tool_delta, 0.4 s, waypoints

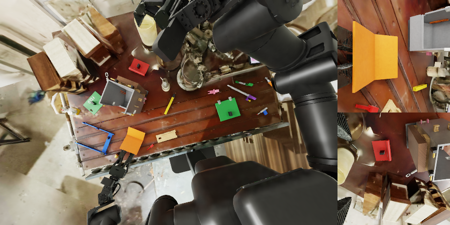R -73 392 262, -59 79 17, -69 -60 41, 95. L -243 683 -215, 30 54 79, 93 1 -36, 18. Camera 700, -1 100 0, 100 1 0

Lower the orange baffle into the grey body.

R500500500500500500500 L501501501500501499482
